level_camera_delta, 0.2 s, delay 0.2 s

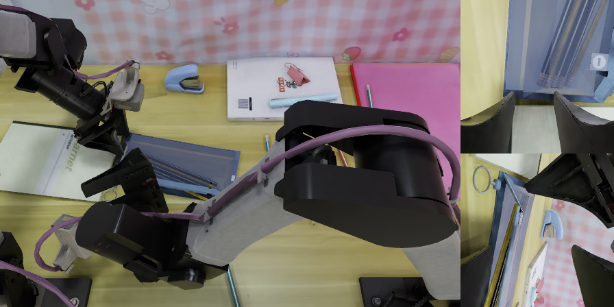R -149 538 335, -46 34 82, -15 -94 31, 86. L -202 567 431, 65 76 -6, -9 0 -100, 42. Camera 590, 0 82 58, 100 0 0

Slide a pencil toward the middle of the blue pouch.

R505511506500500496501 L495521480492502507499
